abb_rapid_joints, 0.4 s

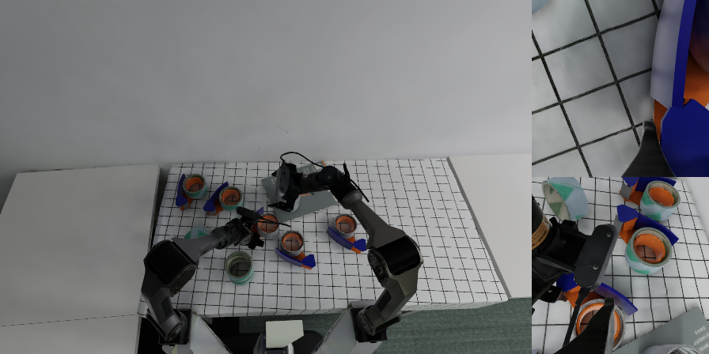R joints 20 102 -81 49 49 -93, 370 -11 228, 24 71 -66, 97 -11 23, 97. L joints -43 105 -53 13 27 -28, 280 81 33, 26 -10 -96, -40 -92 -1, 42. Camera -95 20 1066, 52 -1 -85, -1 -100 0
T_ROB_R: MoveAbsJ [20.0,102.3,-80.7,49.0,49.3,-92.9], vmax, fine, tool0;
T_ROB_R: g_MoveTo 96.6;
T_ROB_L: MoveAbsJ [-43.3,105.0,-52.8,12.6,27.1,-28.3], vmax, fine, tool0;
T_ROB_L: g_MoveTo 42.1;

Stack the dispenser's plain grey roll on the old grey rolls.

T_ROB_R: MoveAbsJ [20.2,103.0,-81.0,47.6,56.2,-95.8], vmax, fine, tool0;
T_ROB_R: g_MoveTo 97.8;
T_ROB_L: MoveAbsJ [-40.9,95.2,-53.4,9.8,33.5,-21.5], vmax, fine, tool0;
T_ROB_L: g_MoveTo 0.0;
